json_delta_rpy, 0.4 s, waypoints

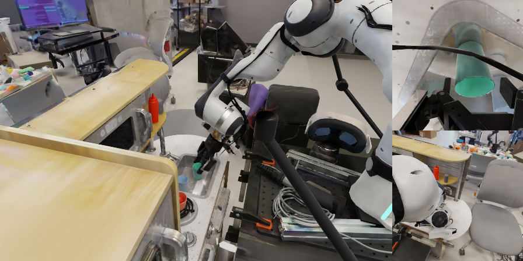R 570 -197 63, 43 25 -87, -51 86 0, 66. Camera 312 586 747, 28 -81 -52, -95 -32 0

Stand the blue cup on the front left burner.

{"arm": {"position": {"x": -12.2, "y": 0.8, "z": 43.1}, "rotation": {"roll": 0.4, "pitch": -0.2, "yaw": -0.1}}}
